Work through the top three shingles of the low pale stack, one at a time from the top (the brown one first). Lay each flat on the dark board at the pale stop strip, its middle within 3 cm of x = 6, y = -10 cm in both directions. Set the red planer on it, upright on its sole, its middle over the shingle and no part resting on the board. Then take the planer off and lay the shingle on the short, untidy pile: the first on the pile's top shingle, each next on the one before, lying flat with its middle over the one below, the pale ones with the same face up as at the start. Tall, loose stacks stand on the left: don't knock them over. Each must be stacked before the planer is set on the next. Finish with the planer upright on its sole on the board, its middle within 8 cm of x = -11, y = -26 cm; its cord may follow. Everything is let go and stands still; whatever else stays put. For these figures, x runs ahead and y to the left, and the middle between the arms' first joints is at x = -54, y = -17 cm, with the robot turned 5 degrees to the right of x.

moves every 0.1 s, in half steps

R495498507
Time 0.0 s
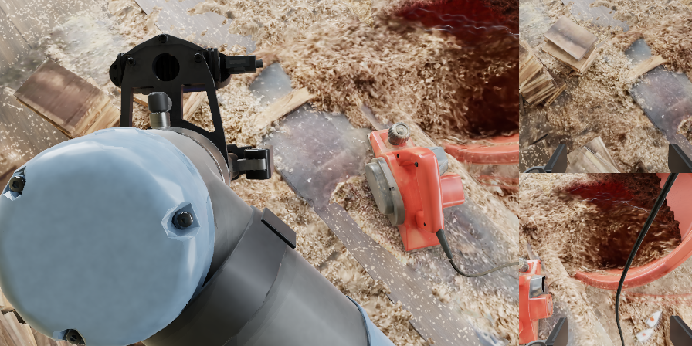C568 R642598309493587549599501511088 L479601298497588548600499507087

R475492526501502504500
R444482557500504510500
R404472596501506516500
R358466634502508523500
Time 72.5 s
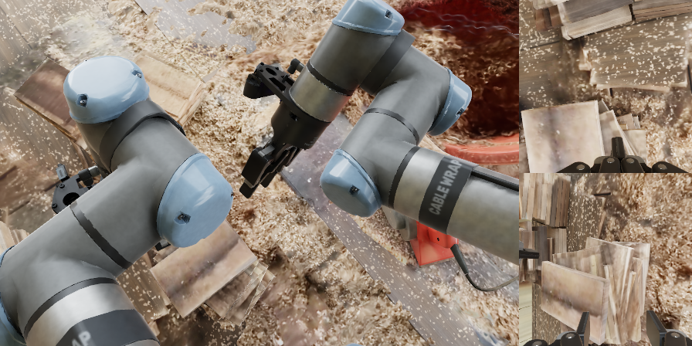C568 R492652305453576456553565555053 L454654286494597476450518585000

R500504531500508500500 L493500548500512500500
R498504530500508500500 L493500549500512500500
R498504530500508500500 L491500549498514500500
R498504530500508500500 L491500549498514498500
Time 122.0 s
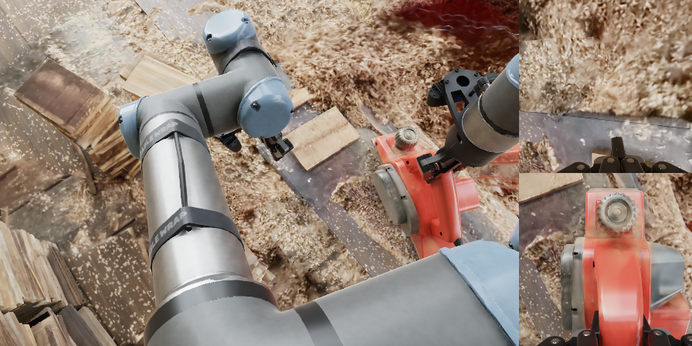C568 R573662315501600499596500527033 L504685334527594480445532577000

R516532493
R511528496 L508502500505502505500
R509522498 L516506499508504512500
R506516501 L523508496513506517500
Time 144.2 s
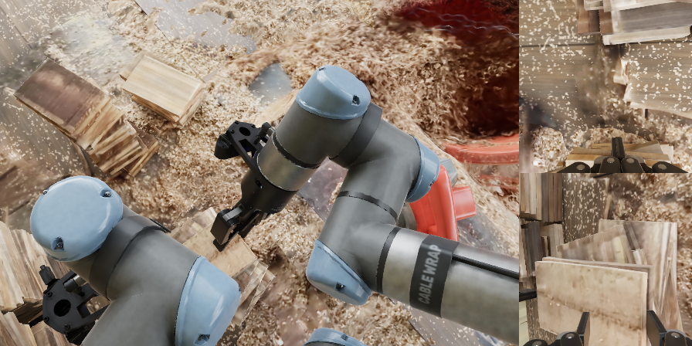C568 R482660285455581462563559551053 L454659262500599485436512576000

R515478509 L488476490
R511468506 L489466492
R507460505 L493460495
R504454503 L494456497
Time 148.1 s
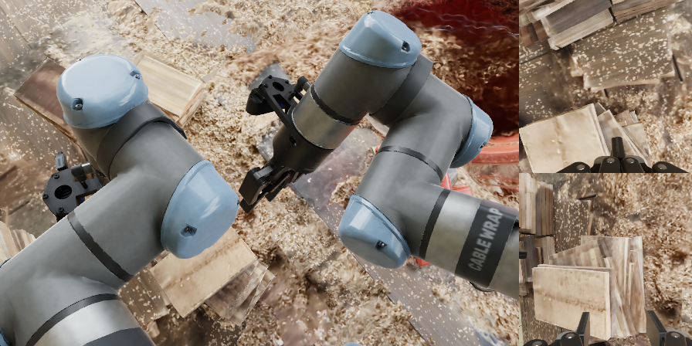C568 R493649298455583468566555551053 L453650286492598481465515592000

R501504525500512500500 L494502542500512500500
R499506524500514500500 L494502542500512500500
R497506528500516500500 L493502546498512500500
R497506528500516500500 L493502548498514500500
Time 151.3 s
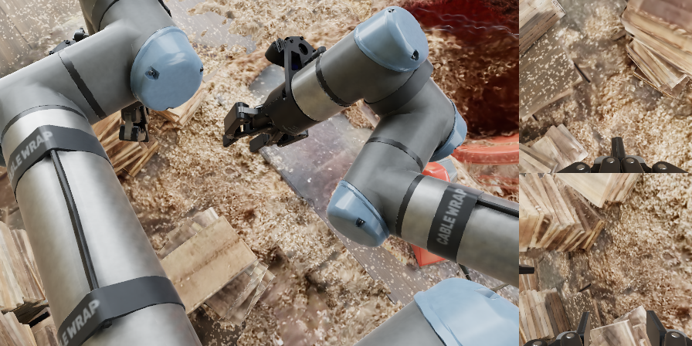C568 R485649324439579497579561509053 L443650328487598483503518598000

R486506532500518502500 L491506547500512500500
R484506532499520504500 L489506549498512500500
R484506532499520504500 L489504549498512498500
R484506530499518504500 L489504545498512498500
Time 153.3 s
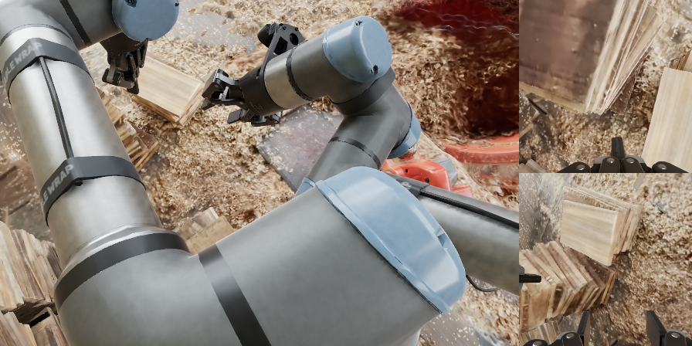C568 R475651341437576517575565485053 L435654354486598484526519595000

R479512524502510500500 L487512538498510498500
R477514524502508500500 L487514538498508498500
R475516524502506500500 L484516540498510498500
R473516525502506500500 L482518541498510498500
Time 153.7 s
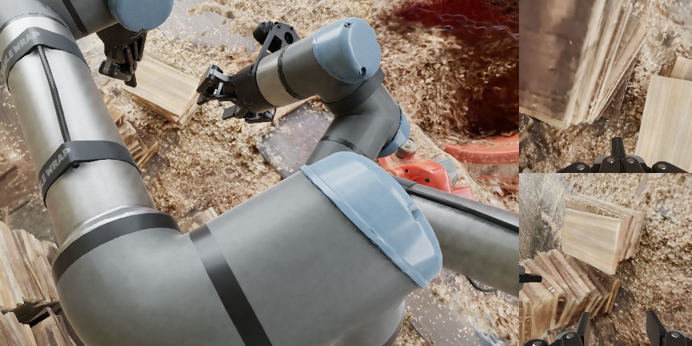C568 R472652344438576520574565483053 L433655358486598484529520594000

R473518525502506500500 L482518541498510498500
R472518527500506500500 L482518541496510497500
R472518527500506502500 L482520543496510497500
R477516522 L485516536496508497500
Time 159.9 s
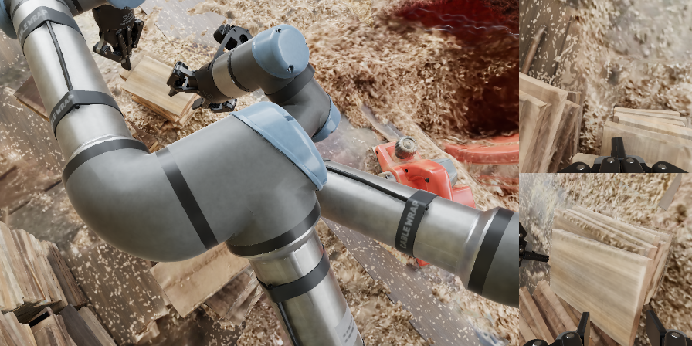C568 R454674362438575522573566482053 L421677384490597480548522585000

R498508502 L502506500
R498504502 L502502498
R495502503 L504500499
R493500505 L505500497
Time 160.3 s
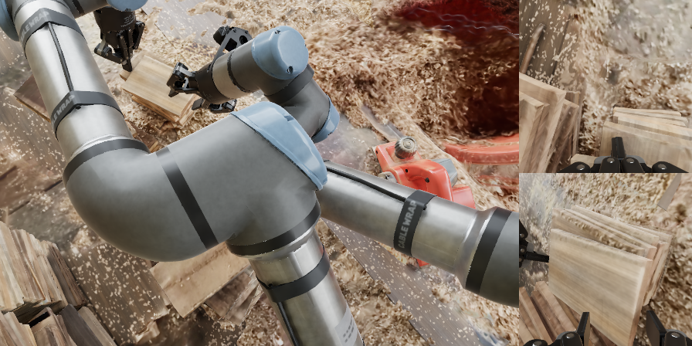C568 R454674362438575522573566482053 L422678383490597480548523585000

R491500504 L507498495
R491500506 L509496496
R488502508 L511494494
R486502508 L513494494
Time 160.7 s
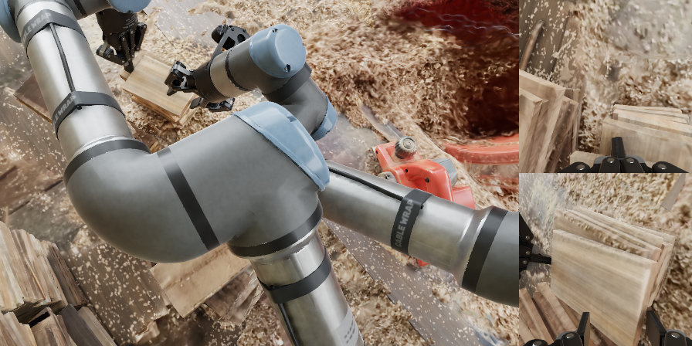C568 R453674363438575522573566482053 L423678383490597480548523585000

R489502506 L511494494
R491502504 L509494496
R493500503 L509498496
R493500503 L511500496
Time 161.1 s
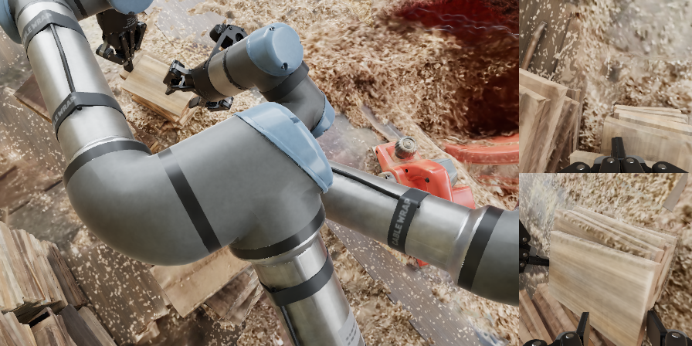C568 R452674364438576521573565482053 L422677383489597481548522585000

R493494503 L511496496
R493490503 L511490496
R493476503 L511478496
R493464503 L511466496
R493464503 L511466498
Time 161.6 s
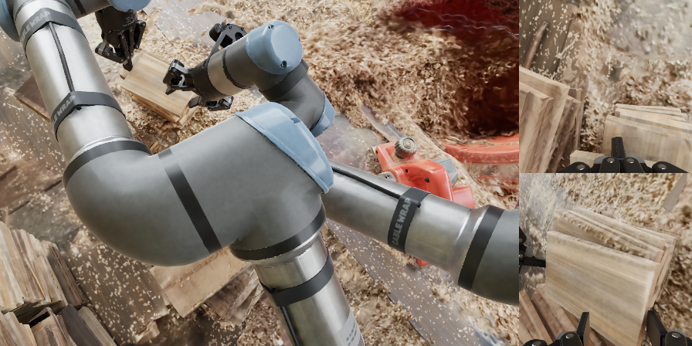C568 R452674364439576521574565481053 L422676383489597481548522585000

R494454501 L511462498
R494446501 L511458498
R494444501 L511456498
R494452501 L511464498
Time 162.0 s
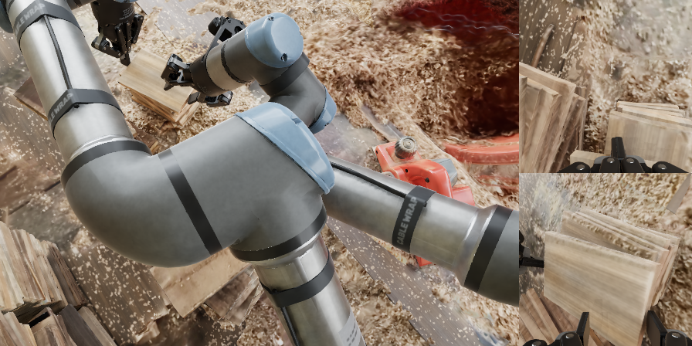C568 R452670364439576521574565481053 L423671383489597481547522585000

R494462501 L511474498
R494472501 L511484498
R494478501 L511492498
R494482501 L511494498
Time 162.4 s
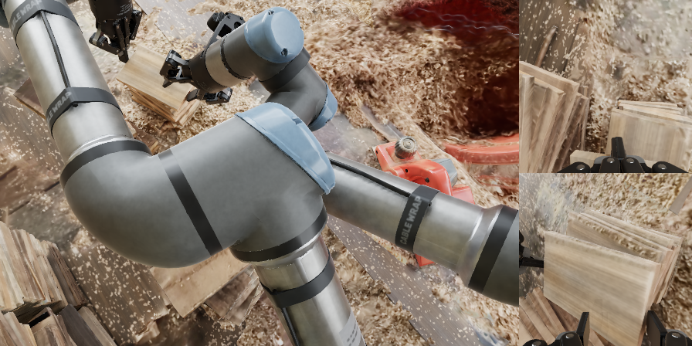C568 R452668364439576521574565481053 L422669383489597481547522585000

R494482501 L511496498
R494482501 L511496498
R494484501 L511498498
R494484501 L511498498
R494484501 L511498498
R494484501 L511498498
R494484501 L511498498
R494484501 L511498498
R494484501 L511498498
R494484501 L511498498
R506484499502500500500 L520498492498496498500
R517486497 L531500486498492498500
R530488493500498498500 L540500481496490497500
R538490493 L549502477498488498500
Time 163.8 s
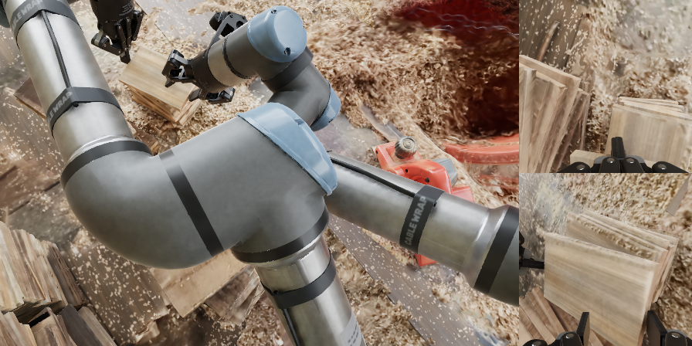C568 R454667363439577521575564481053 L424669381490597480545523586000

R536492493500496498500 L547502478498490498500
R536492493500496498500 L549502479498490498500
R538492491500496498500 L549502477498490498500
R540492491499496496500 L551502477498490498500
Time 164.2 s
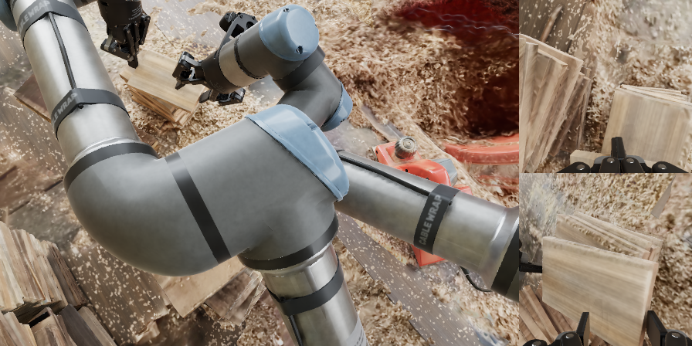C568 R459668362441578520576562482053 L428669379491597479541523588000

R543492490 L554502476498490498500
R536492493 L549502479498490498500
R536492491498496498500 L551502479498490498500
R536492491498496498500 L551502477498490498500
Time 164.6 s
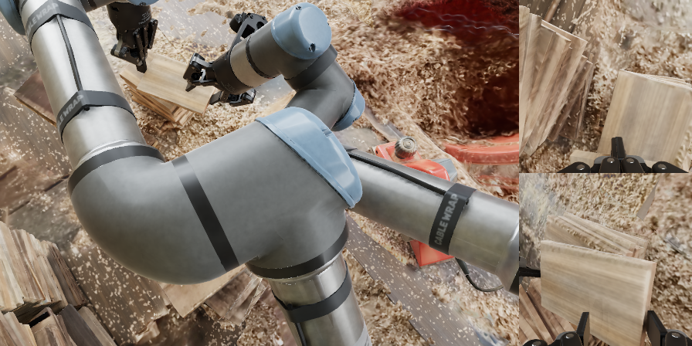C568 R465668362442579518577561482053 L433670376492597478537524590000

R540494491499494496500 L553502478498490498500
R541494489499494496500 L555502476498488498500
R536494491 L549502479498490498500
R536494491500494498500 L551502477498490498500
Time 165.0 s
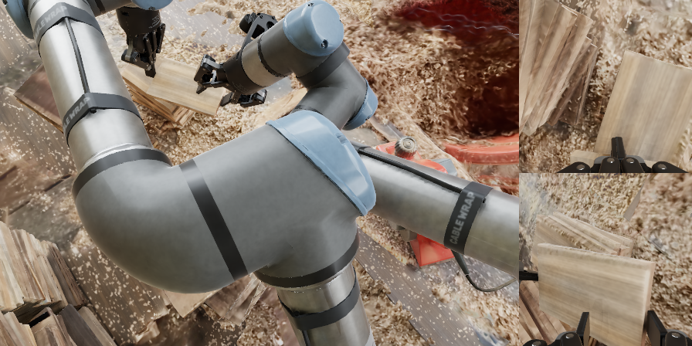C568 R470669361443581517579559483053 L438670374493597477533524591000

R536494491500494498500 L551502477498490498500
R538494491500492498500 L553504478498488498500
R540494491500492498500 L555504476498488498500
R534494492500492500500 L551504479498490498500
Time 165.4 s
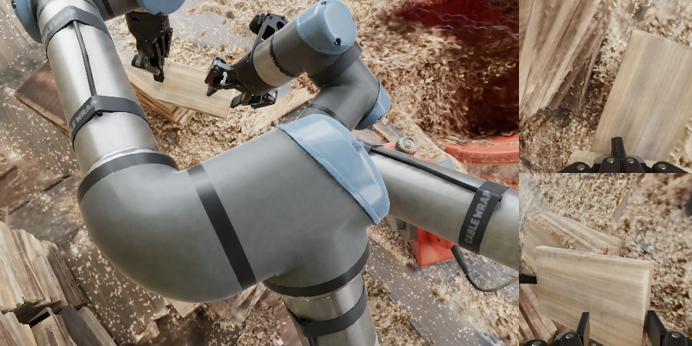C568 R475669360444582515580557485053 L442670371494597476529524593000

R536496493500492500500 L551504479500490498500
R536496493500490500500 L551504479500488498500
R538496491500490500500 L553504480500488498500
R540496491500488500500 L555506478498486498500
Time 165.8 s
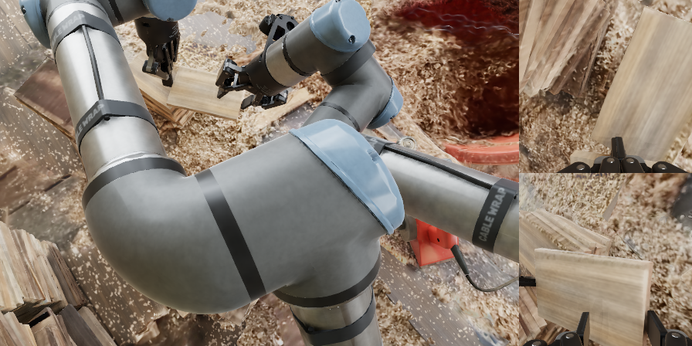C568 R480670359445582513581557487053 L447671369495597476524524594000

R534496492500490500500 L550504481498488498500
R536496493500488502500 L550506481498488498500
R536498493500486502500 L550506481498488498500
R538498493500484502500 L553506480500486498500
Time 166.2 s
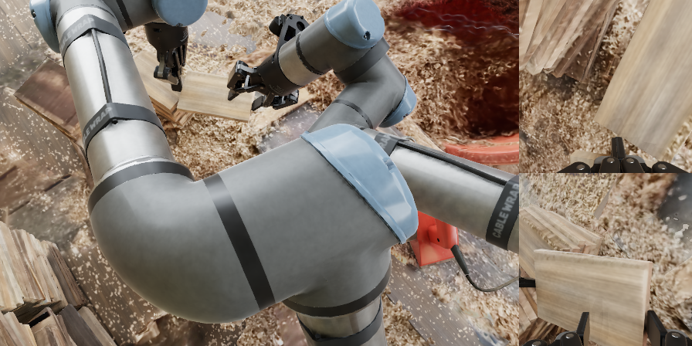C568 R485671359444583510582556491053 L452672366497597475519525595000

R540498491500484502500 L555506480500486498500
R534498492500486502500 L548506483500488498500
R534498492500484502500 L550506483500488498500
R534500494499482504500 L550508483500486500500
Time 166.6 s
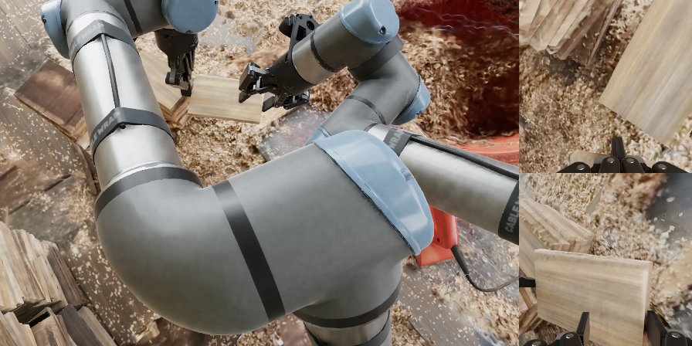C568 R491671358444583506583556496053 L457673364498597475514525596000

R536500495499480504500 L552508482500486500500
R538500493499480504500 L554508482498484500500
R534498494499482504500 L548508485498486498500
R534498494501482504500 L548508485498486498500
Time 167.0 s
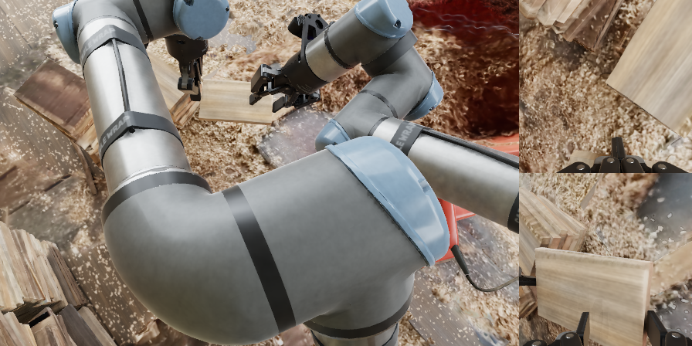C568 R495672358443582502582557501053 L461674362499597475508525596000

R534500494501482504500 L550508483500486498500
R536500495499480504500 L552508482500486498500
R538502495499480504500 L552510482500484500500
R532500494499482504500 L548508485500486498500
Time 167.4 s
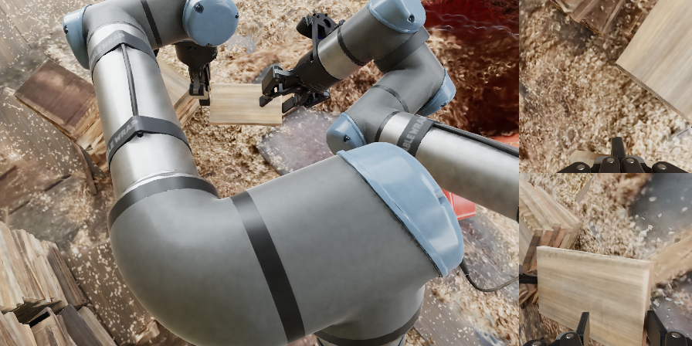C568 R501674358442582497581558507053 L466675360500597474501526597000

R532500494499482504500 L548508485500486498500
R532500494499482504500 L548508485500486498500
R534502494499482504500 L550508483500486498500
R536502495499482504500 L552508482500484500500
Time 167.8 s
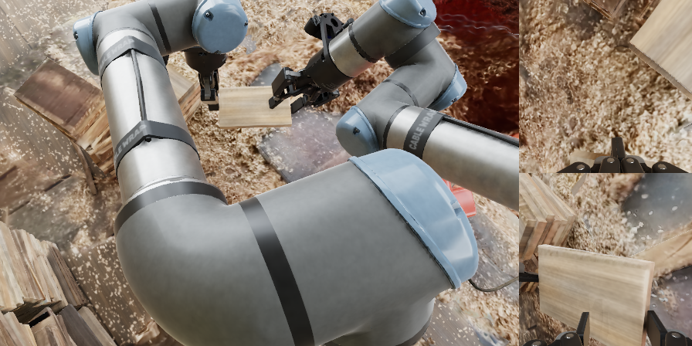C568 R506675357442581493580558513053 L471677358502597474495526596000

R531500496499484504500 L548506485500486500500
R531500496499484504500 L548508483500486500500
R531500496500484502500 L548508483500486498500
R531502496500484502500 L550508483500484498500
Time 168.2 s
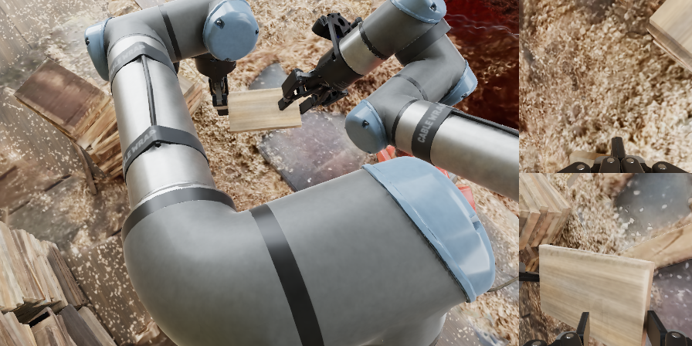C568 R510676357442581489579559517053 L475678356503597474490526596000

R534502494500484502500 L552508482500484498500
R527500495500486502500 L546506484500486498500
R529502495500486502500 L548506485500486498500
R529502495500486502500 L548506485500486498500
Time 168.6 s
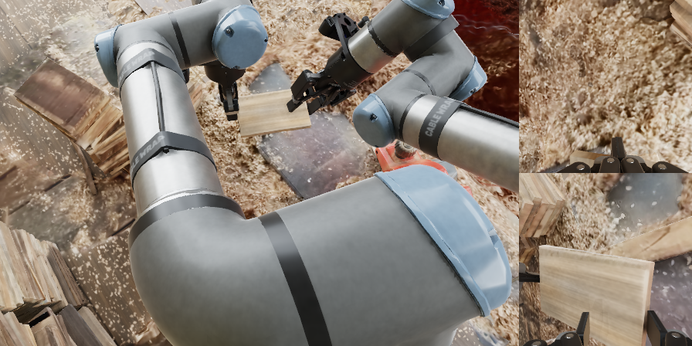C568 R515677357443581485578559522053 L480679353505596474483526595000

R531502496500484502500 L550508483500484498500
R532502494500484502500 L552508482500484498500
R527500495500486502500 L546506484500486498500
R527500495500486502500 L546506484500486498500
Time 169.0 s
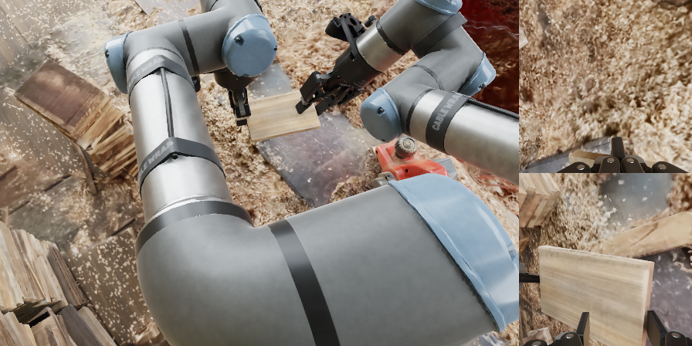C568 R519678357444581482576559526053 L485680351506596474477527594000

R527500495500488502500 L548506485500486498500
R529502495500486500500 L550506483500484498500
R530502493500486500500 L552508483500484500500
R525502495500488500500 L545506486500486500500
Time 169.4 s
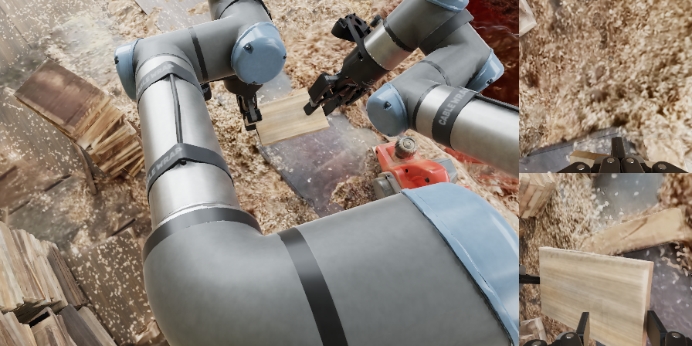C568 R524679357445581479575559530053 L490682349508596474471527592000

R525502495500488500500 L545506486500486498500
R525502495500488500500 L545506486500486498500
R527502495500488500500 L548506485500484498500
R527502495500488500500 L550506483500484498500
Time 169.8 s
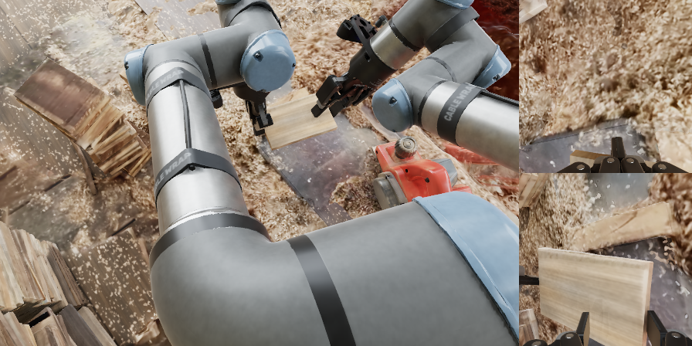C568 R528680357447582477574558533053 L495683347509596474466527590000

R523500496500490502500 L545506486500486498500
R523502496500488502500 L545506486500486498500
R523502496500488502500 L547508487500486498500
R525504495500488502500 L548508485500484498500
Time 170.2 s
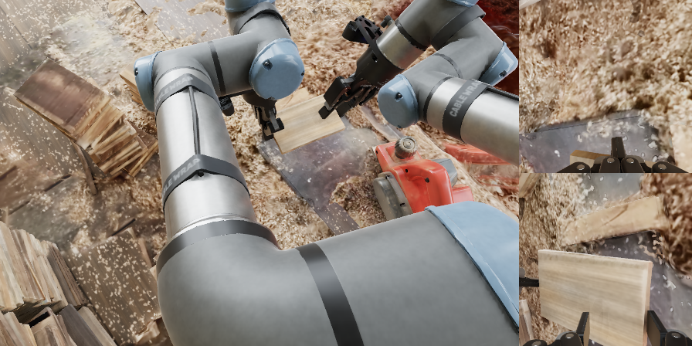C568 R532682357448582474573558536053 L499684345511596474460528588000

R527504495500488500500 L550510485500484498500
R521504496500490500500 L545508488502486498500
R522506494500490500500 L545510488502486498500
R521508496500488500500 L545510488502486498500
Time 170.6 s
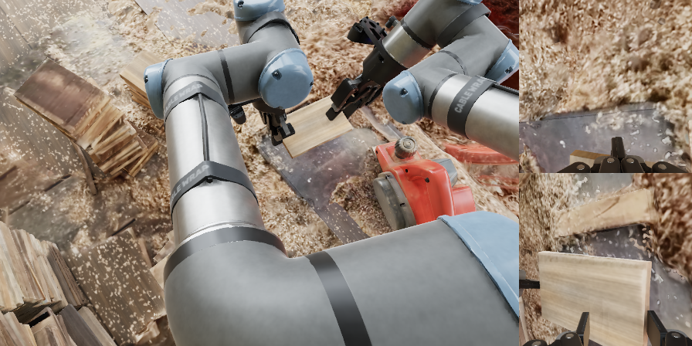C568 R535683357450582472572557539053 L504685342513596475455528585000

R523512496500488500500 L547512489502486498500
R525514495500488500500 L549514487500486498500
R519512496500490500500 L543512490500488498500
R515520495500492500500 L536520493500490498500
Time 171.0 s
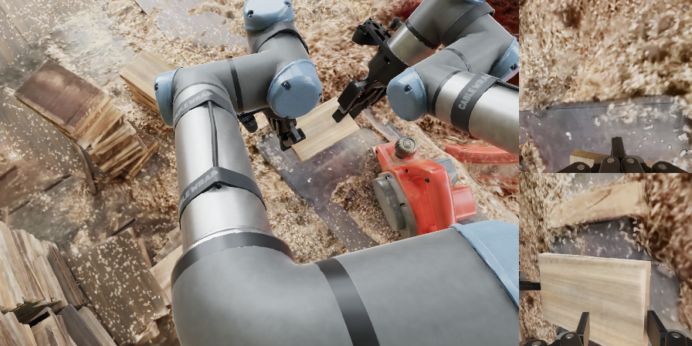C568 R539684356451582470570557543053 L509688340514596476450528582000

R509528496500494500500 L529526495502492498500
R507536495 L525534497502494498500
R505544495498494502500 L523540498502494498500
R501536494 L518534499
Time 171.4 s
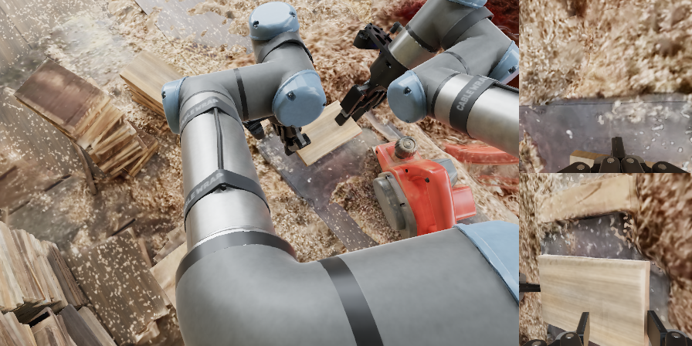C568 R541688357452582470569557544053 L511691339515596476448528581000

R499532496 L514530501
R495526495 L512526502
R495522495 L509522504
R493520495 L507520505
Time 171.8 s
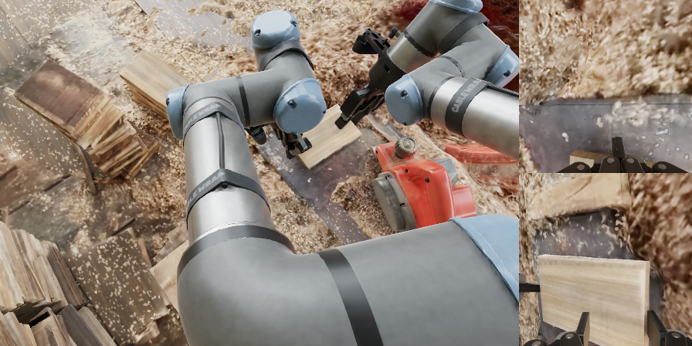C568 R541692357452582469569557545053 L512695339515596476447528580000

R493514495 L507514505
R493508495 L507508505
R496508497 L504504503
R500508500 L500500500
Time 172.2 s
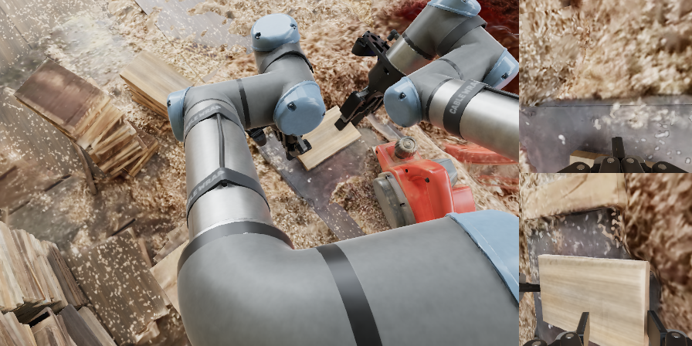C568 R541693357452582469569557545053 L512696339515596476447528580000

R506506503 L494500497
R509504506 L489498494
R509490506500502498500 L485488493
R509478506503504494500 L483478491
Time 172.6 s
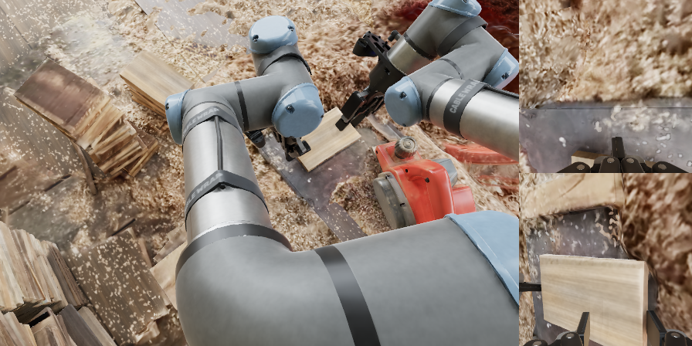C568 R542694357452582468568558545053 L511696339516596477447528580000

R509466504503504493500 L483470491502500498500
R506454503504506491500 L483466491
R504452501504504491500 L483464491503498496500
R500450498507506487500 L485466493
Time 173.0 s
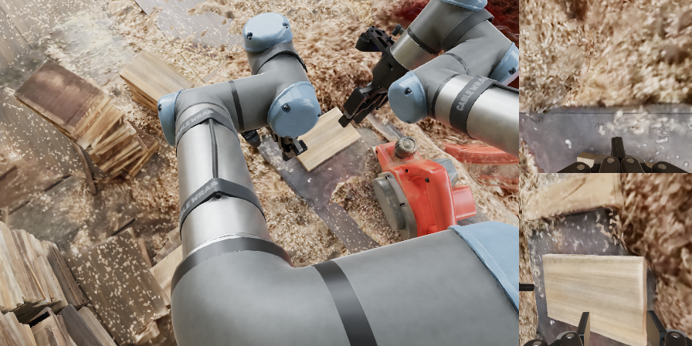C568 R543690357454584470571555544053 L510693337516596477447528580000

R497450495507508483500 L485470493503498494500
R495450493510510481500 L485474493505498495500
R494452491510512481500 L485478493505498493500
R494462491507510483500 L489482494505498495500
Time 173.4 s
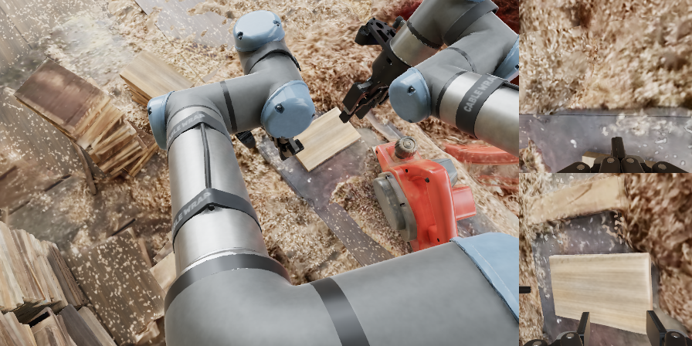C568 R543684357459588475577548543053 L508690336519596479447528580000

R494464491507510485500 L489484496505498495500
R494466491507508485500 L491486496503498494500
R494468491507508485500 L491486496503498494500
R494468491507508485500 L491488496503498494500
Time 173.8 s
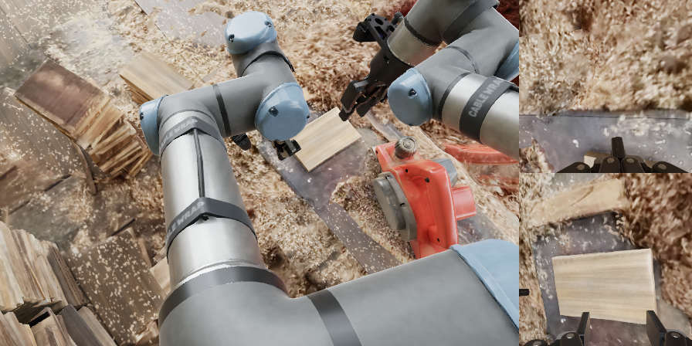C568 R542680356464591479581541541053 L507688336521596481447528580000

R494472491507508485500 L491488496503498494500
R496474491507508487500 L491488496
R495478493504506489500 L493490497
R497478493504506491500 L493490497503498496500
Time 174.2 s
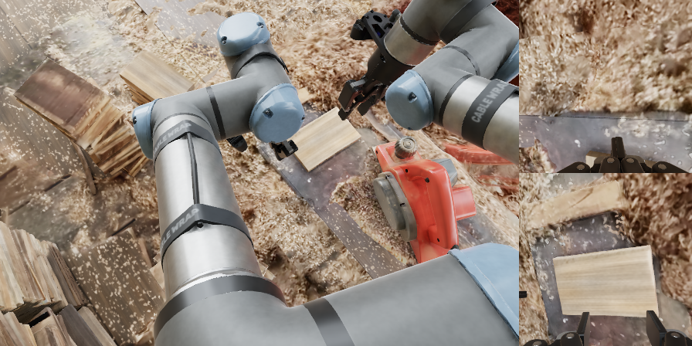C568 R542677355469593482585536540053 L506687335523596482448528580000

R497480493504504491500 L494492497
R495480495504504491500 L494492497
R494480497503504493500 L494492499
R494482497503504493500 L494492499502498498500
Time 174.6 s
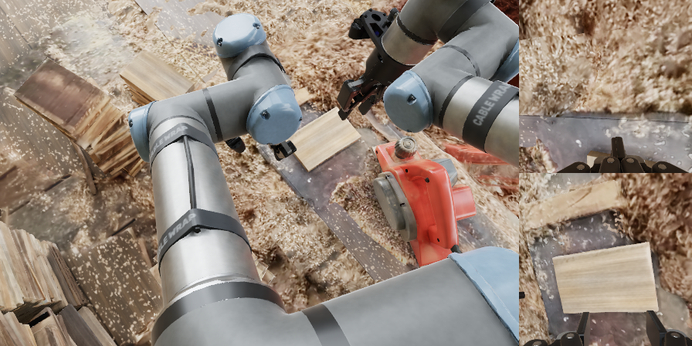C568 R541675354472595484587532539053 L505687335524595482447528580000

R496484497503504494500 L494492499
R496484497503504494500 L494494499
R496486497503502494500 L496494499502500498500
R496486497503502494500 L496494499
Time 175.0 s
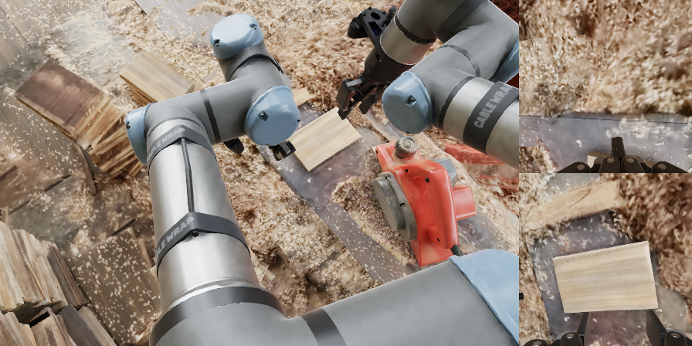C568 R541674354474596486588529538053 L505686335524595483447528580000

R496486497 L496494499
R496486497 L496494499
R496488497503502496500 L496496499502500498500
R496488497 L498496500
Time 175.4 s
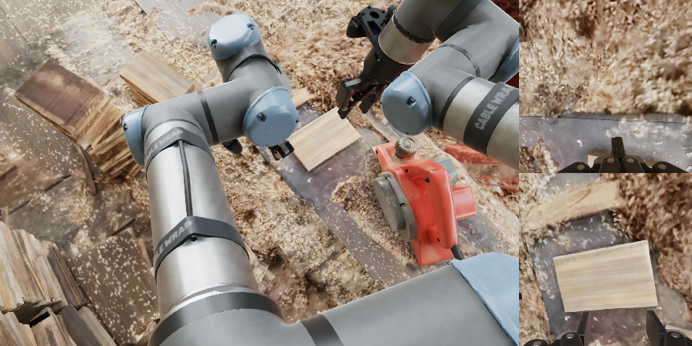C568 R541673353476596487589528537053 L504685335525595484447527581000

R496488499503504496500 L498498500
R496488497
R496488497503502496500 L498500500500498498500
R496488497503502494500 L498500500
